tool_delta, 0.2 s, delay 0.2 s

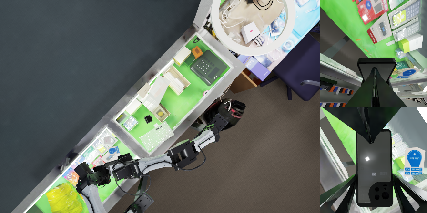R -211 1302 -279, -42 90 -13, -28 1 96, 81. L -293 1296 -308, 26 96 7, -28 1 96, 0. Camera 1321, 0 100 4, 100 0 0

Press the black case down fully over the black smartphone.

R517500466500501500509 L505503507499502500500
